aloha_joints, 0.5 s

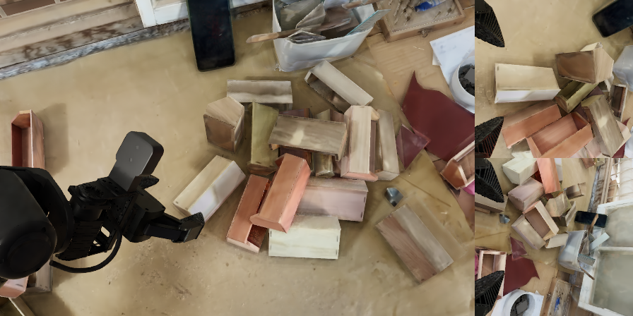R joints 23 -24 -70 -151 5 74 97, 266 -436 200, 73 34 -59, 41 -91 -1, 95. L joints -66 45 -58 -114 96 71 15, 425 23 76, 22 -55 -81, -84 -53 13, 95. Camera 153 17 944, 33 -11 -94, -31 -95 0
[-1.153, 0.794, -1.019, -1.988, 1.671, 1.233, 0.265, 1.00, 0.403, -0.421, -1.220, -2.640, 0.082, 1.289, 1.693, 1.00]

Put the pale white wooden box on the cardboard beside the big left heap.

[-1.105, 0.713, -1.083, -1.929, 1.532, 1.178, 0.210, 1.00, 0.403, -0.421, -1.220, -2.640, 0.082, 1.289, 1.693, 1.00]
